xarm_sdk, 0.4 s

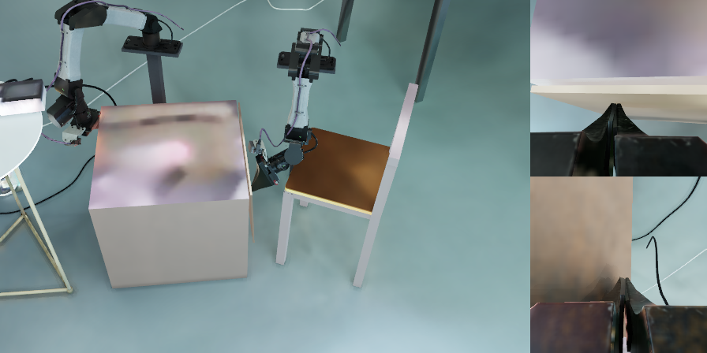R 265 -442 414, -17 8 -98, -17 -98 -5, 0. L 470 160 418, 38 -82 -43, -92 -29 -26, 0. Camera 1708 303 1802, -68 -6 -73, -12 99 4
right.set_servo_cartesian([264.7, -442.1, 413.5, -177.1, 10.2, -9.3])
right.set_gripper_position(0)
left.set_servo_cartesian([469.9, 159.9, 418.2, -149.0, -59.7, -100.0])
left.set_gripper_position(0)

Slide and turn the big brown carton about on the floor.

right.set_servo_cartesian([213.3, -391.6, 426.8, -170.5, 16.1, -11.7])
left.set_servo_cartesian([478.7, 121.3, 428.5, -139.2, -64.7, -116.2])
